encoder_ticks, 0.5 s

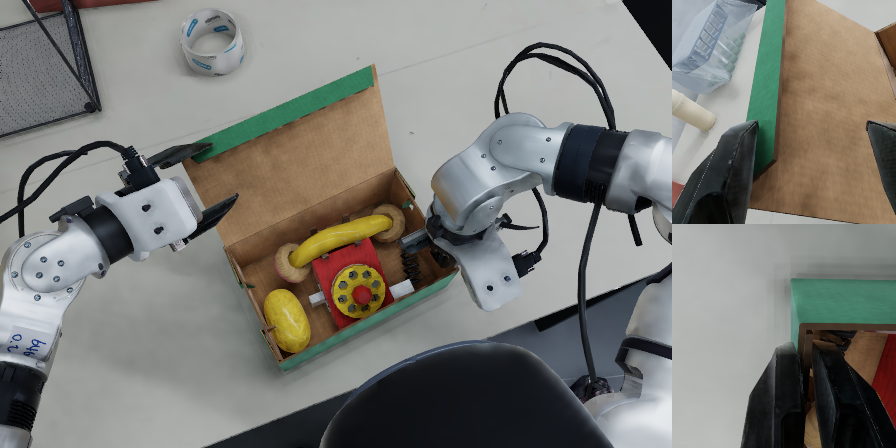R joints -105 -67 104 -3 -11 -50 57, 230 -144 62, -8 -1 -100, -11 99 0, 5. L joints -88 74 -85 14 -57 -26 -38, 354 66 197, 36 -88 -32, -81 -13 -57, 50. Camera 94 45 674, 34 -13 -93, -36 -93 0
856,1289,3227,2019,1927,1477,2700,5,1046,2888,1085,2202,1400,1747,1611,50

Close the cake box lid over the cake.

856,1289,3227,2019,1927,1477,2700,0,1049,2905,1096,2254,1372,1723,1517,50
